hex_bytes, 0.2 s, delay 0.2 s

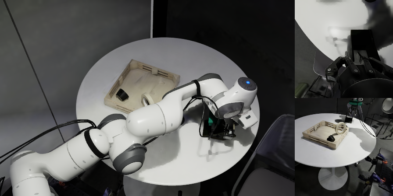R 356 1161 689, 0 100 0, 23 0 97, 35. Camera 1220, 0 80 61, 100 0 0

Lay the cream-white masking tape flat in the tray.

83B80C76280C7D97D7946
